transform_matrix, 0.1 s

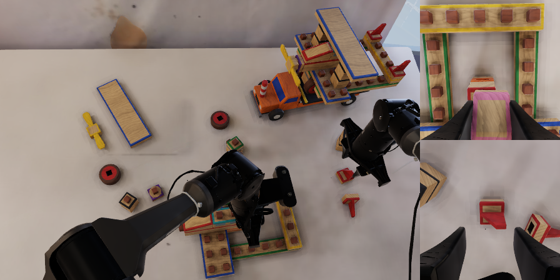R 363 -293 76, 1 0 -100, -94 -34 -1, 44. L 235 -39 101, 0 -18 -98, -99 -11 2, 31. Camera 10 47 845, 48 0 -88, -1 -100 0
right matrix: 0.337 -0.941 0.012 0.363 -0.941 -0.338 -0.002 -0.293 0.005 -0.010 -1.000 0.076; gripper: 0.044
left matrix: 0.108 -0.994 0.001 0.235 -0.978 -0.106 -0.178 -0.039 0.177 0.018 -0.984 0.101; gripper: 0.031

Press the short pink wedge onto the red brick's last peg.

right matrix: 0.334 -0.943 0.012 0.361 -0.943 -0.334 -0.001 -0.294 0.005 -0.011 -1.000 0.073; gripper: 0.045
left matrix: 0.114 -0.993 0.010 0.237 -0.976 -0.114 -0.183 -0.039 0.183 0.011 -0.983 0.103; gripper: 0.000
